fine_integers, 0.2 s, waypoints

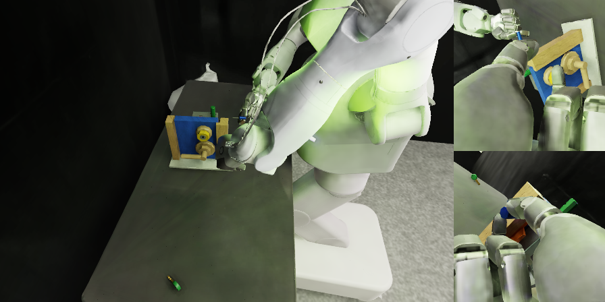R 340 -84 182, 15 97 19, -7 -18 98, 9, tips -46 -82 194, -44 -98 194, -29 -73 101, -9 -76 96, 11 -84 87. L 349 186 284, -36 -60 -72, 89 1 -45, 31, tips -46 76 196, -45 116 195, -23 80 98, -2 81 92, 15 86 84. Camera 364 727 826, 4 -70 -72, -100 -5 0
33984,-8365,18219,1009,19118,22993,918,-4568,-8247,19367,-4438,-9827,19351,-2907,-7335,10076,-887,-7646,9593,1056,-8448,8702,34897,18567,28438,18090,21394,-11231,3135,-4567,7615,19594,-4520,11582,19516,-2308,7987,9812,-226,8108,9239,1494,8578,8400

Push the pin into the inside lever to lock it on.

35307,-8864,16051,1747,19268,22653,0,-4576,-8233,19375,-4469,-9905,19390,-2908,-7337,10075,-889,-7650,9589,1055,-8450,8701,34842,18495,28453,18100,21351,-11257,3400,-4564,7625,19591,-4513,11564,19510,-2315,7998,9799,-226,8107,9240,1494,8578,8400
